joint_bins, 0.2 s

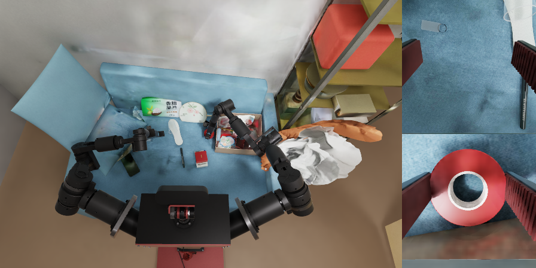R joints -40 82 72 -50 35 80 -41, 577 -118 36, 10 10 -99, 96 -29 7, 67. L joints 42 67 -41 -107 -34 97 -93, 481 230 166, 39 -3 -92, 17 -98 10, 84. Camera -178 -43 1491, 46 -1 -89, 0 -100 2

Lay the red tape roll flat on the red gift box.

129 128 127 123 128 133 131 180 128 128 128 128 128 128 128 254
